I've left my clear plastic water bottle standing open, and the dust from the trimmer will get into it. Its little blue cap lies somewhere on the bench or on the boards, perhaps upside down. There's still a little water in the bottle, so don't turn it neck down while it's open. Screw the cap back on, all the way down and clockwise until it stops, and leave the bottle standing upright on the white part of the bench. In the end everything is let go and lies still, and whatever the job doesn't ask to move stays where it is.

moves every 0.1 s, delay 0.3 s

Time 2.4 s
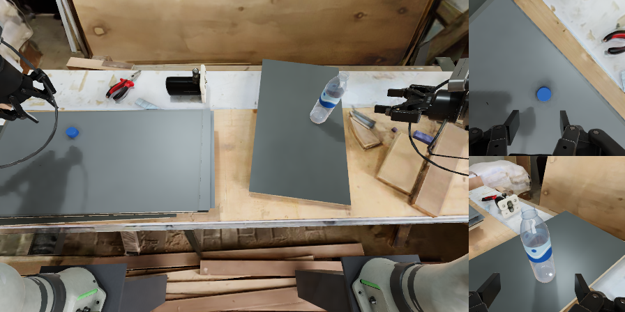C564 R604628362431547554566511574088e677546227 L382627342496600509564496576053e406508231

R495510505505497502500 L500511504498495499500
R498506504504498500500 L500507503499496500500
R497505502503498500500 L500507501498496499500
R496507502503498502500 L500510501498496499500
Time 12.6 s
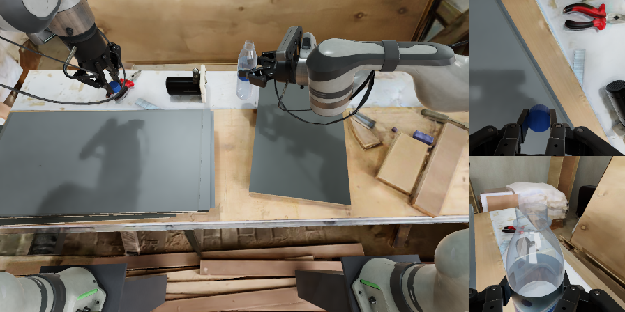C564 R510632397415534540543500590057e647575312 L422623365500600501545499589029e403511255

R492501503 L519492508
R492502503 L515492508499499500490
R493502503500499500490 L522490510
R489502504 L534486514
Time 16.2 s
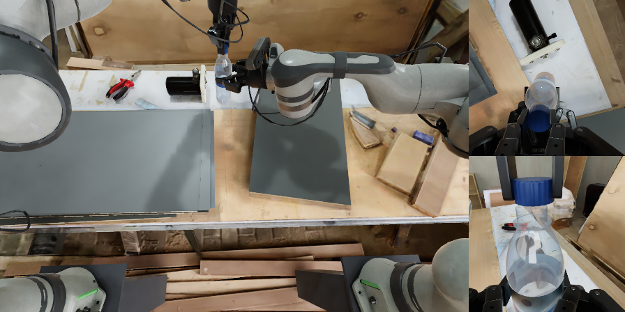C564 R492645401413534537539501592057e631587320 L496619400500600500540500592029e430554300

R501504500
R501504500
R501503500
R501503500
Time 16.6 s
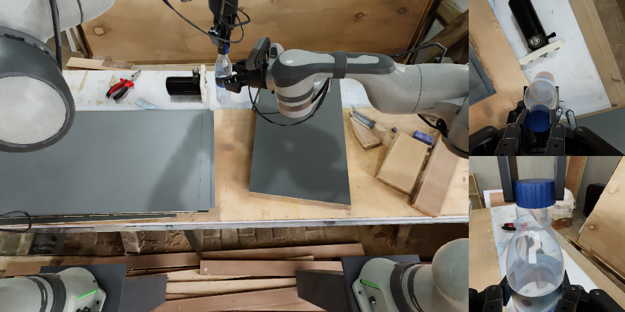C564 R492645402413534537539501592057e631587320 L496619400500600500540500592029e431554300

R501504500
R501504500
R501504500
R501504500
R501504500
R501504500
R501504500 L499500498501499501490
R501504500 L498501496
R501504500 L498502496
R501504500 L498504499
R501504500 L499506501
R501504500 L501508500
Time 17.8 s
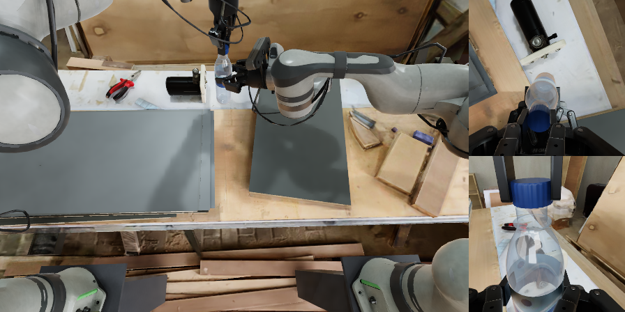C564 R492645401413534537539500592057e631587320 L495619399499600501539500592029e430553300

R501504500 L501506500
R501504500 L501506500
R501504500 L501506500
R501504500 L501506500
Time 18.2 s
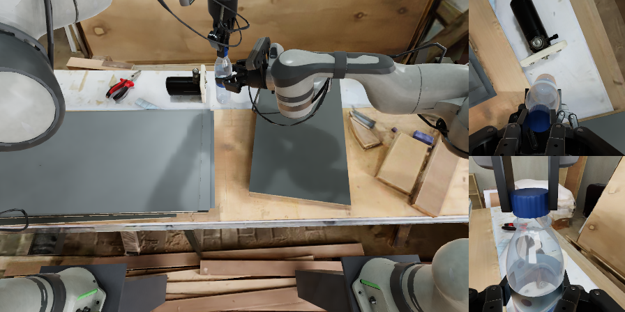C564 R492645401413534537539500592057e631587320 L495622400499600501539500592029e430552300

R501503500 L501504500
R501503500 L501504500
R501503500 L501504500500523500490
R501503500 L501504500499546500490
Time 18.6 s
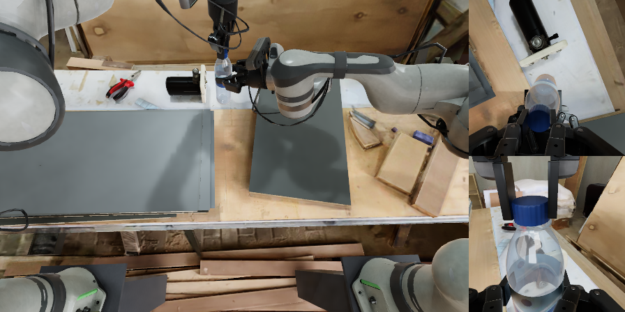C564 R492645402413534537539501592057e631587320 L495623400499600501539500592029e430552300

R501503500 L501503500499530499490
R501503500 L500503500499507499490
R501503500 L500502500
R501503500 L500502500
R501503500 L500502500
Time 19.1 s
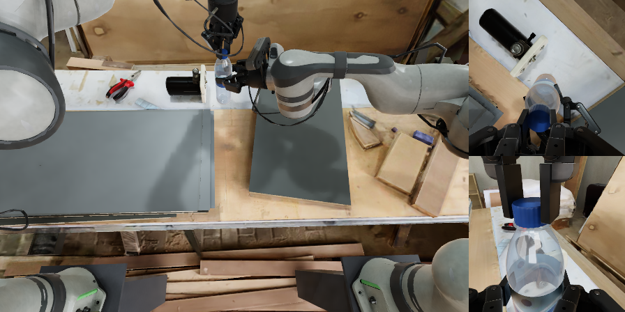C564 R492645401413534537539500592057e631587320 L495623400499600501572500569029e429553300

R501503500 L500502500
R501503500 L500502500
R501503500 L500502500
R501503500 L500502500
R501503500 L500502500
R501503500 L500502499
R501503500 L500502500
R501503500 L500502500
R501503500 L500502500
R501503500 L500502500
R501503500 L500502500500522500490
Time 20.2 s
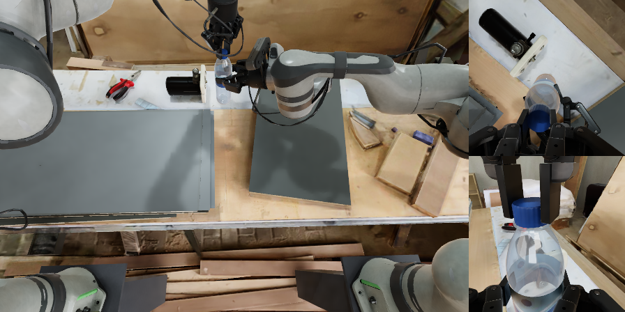C564 R492645401413534537539500592057e631587320 L495623400499600501572500569029e429552300

R501503500 L500502500499544500490
R501503501 L500502500499551500490
R501503501 L500502500499550501490
R501503501 L500502500500550501490
R501503501 L500502500499551500490
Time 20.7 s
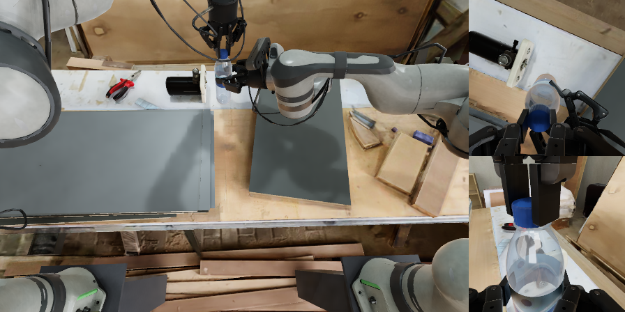C564 R492645401413534537539500592057e631587320 L495623400499600501597500524029e429553300

R501503500 L500502499498551500490
R500503500 L500502500499551500488
R500503500 L500501500500529501488
R500503500 L500501500500508500488
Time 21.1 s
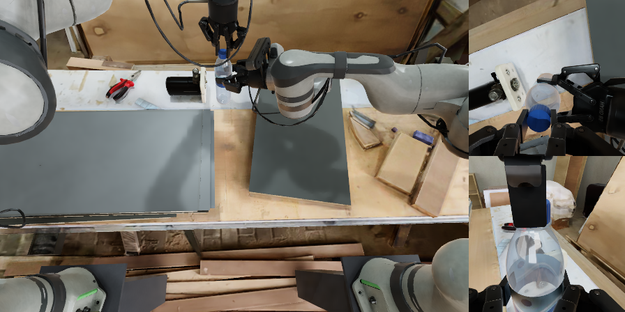C564 R492645401413534537539500592057e631587320 L495623400499600501587501450030e428553301

R501503500
R501503500
R501503500
R501503500
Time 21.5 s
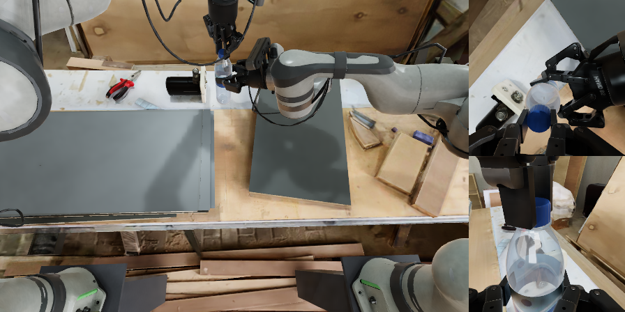C564 R492645402413534537539500592057e631587320 L495623400499600501571502430030e427553301

R501503500
R501503500
R501503500
R501503500
R501503500
R501503500
R501503500
R501503500 L500501500500500500521
R501503500 L500500500500500500521
R500503500 L500500500500500500520
R501503500 L500498501500500499513
R501502500500499499531 L500490500500500500540
R501500500500499499531 L500486499499500500538
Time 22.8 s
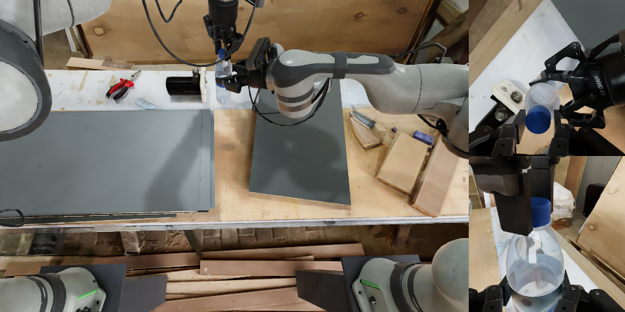C564 R492645402413534537539500592057e631587320 L496624400499600501571502430046e427553301

R501500500499499499531 L497475492499500500538
R499495500499500501521 L493470487500500500531
R499495500500500501512 L488470479500500500522
R500497500 L486474474500500500514
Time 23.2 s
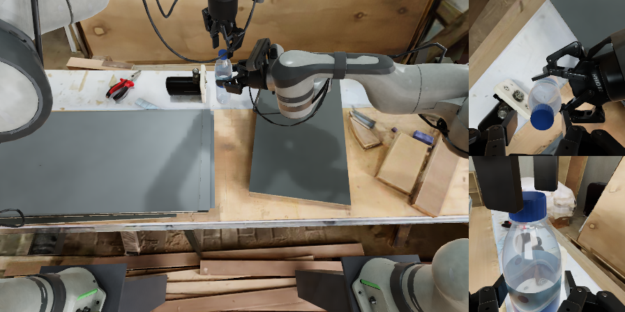C564 R492647402414535536539500592072e631587320 L495620400499600501571502430061e427552301

R499496500 L487481475500500499505
R504494498 L486483474
R509494495 L485483472
R510497495 L488488478
